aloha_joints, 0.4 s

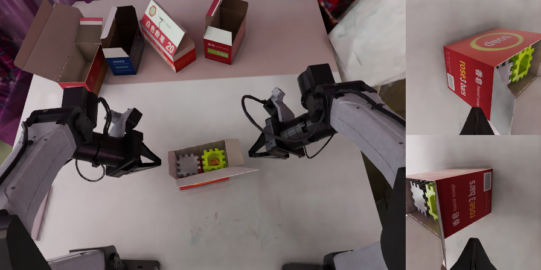R joints 8 93 58 -54 -45 2, 255 -74 98, -8 71 -70, 8 -70 -71, 0. L joints 7 80 49 -59 42 -2, 229 141 105, 8 -67 -74, 11 -73 67, 0. Camera 2 -6 722, 42 7 -90, 3 -100 -6
[0.115, 1.397, 0.863, -1.029, 0.741, -0.037, 0.00, 0.142, 1.617, 1.015, -0.938, -0.786, 0.035, 0.00]

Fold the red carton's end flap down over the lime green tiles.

[0.002, 1.398, 0.773, -0.817, 0.770, -0.200, 0.00, 0.209, 1.613, 1.012, -0.890, -0.777, 0.121, 0.00]
